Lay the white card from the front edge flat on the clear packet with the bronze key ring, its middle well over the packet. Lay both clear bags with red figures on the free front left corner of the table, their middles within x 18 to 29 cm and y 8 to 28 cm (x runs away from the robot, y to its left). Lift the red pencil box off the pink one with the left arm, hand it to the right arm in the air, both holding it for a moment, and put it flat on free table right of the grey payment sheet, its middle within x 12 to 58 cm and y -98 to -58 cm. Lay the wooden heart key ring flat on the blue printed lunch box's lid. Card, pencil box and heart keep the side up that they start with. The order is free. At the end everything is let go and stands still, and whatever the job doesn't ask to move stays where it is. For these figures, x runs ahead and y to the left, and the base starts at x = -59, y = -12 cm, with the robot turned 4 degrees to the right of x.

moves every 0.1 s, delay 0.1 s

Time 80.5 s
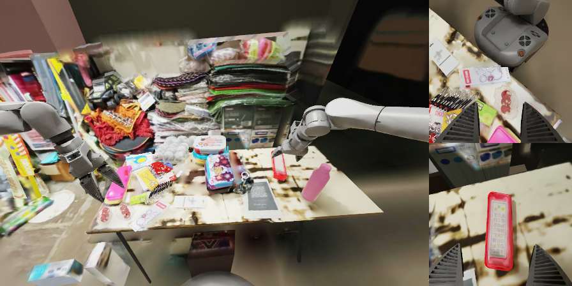C537 R590642403510589544598499480110e618547292 L400637344531594489431514430070e390526287 E500536

hold
hold
hold
hold
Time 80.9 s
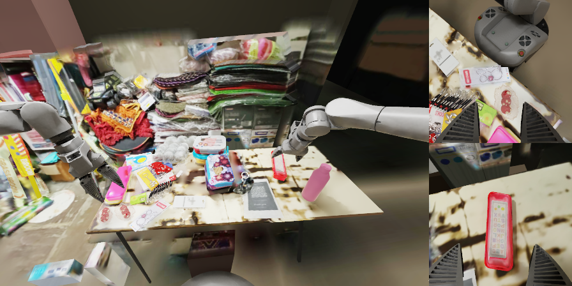C537 R590642403510589544598499480110e618547292 L400637344531594489431514430070e390526287 E500536

hold
hold
